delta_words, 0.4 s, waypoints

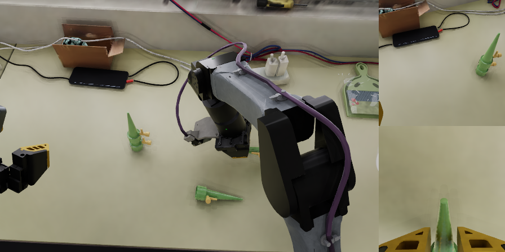R 120 663 362, 37 93 -7, 16 2 99, 16. L -288 485 282, 37 47 80, 91 -1 -42, 93. Camera 699, 0 84 54, 100 0 0

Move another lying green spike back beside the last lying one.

R left 24 up 46 away 12 tipaway 6 cw 6 tipleft 24 close 15 L right 0
